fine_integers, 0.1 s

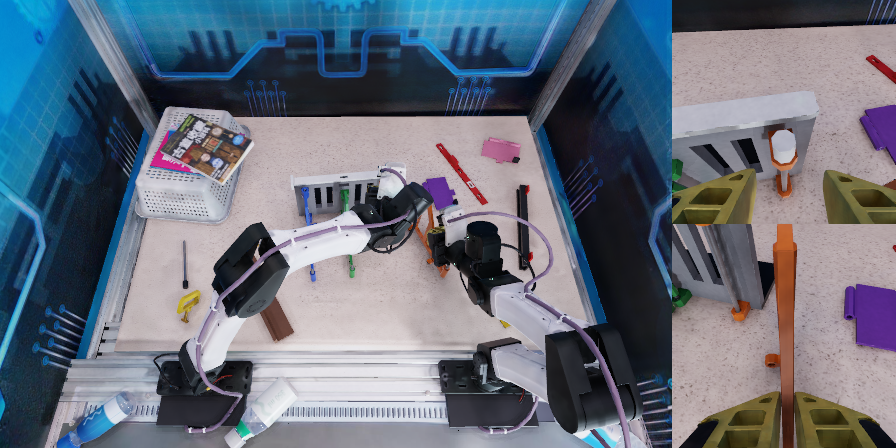R 309 -216 107, 79 33 -51, 38 -93 -1, 5. L 390 -99 164, 86 -6 -51, -7 -100 0, 33. Camera -151 12 970, 49 1 -87, 0 -100 -1
30925,-21552,10718,-25261,-4888,-14323,542,38995,-9946,16388,26925,-943,15414,3308

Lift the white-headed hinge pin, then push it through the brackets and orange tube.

31220,-21495,11374,-25084,-5025,-14624,0,41245,-9721,15332,26977,-755,15516,3326
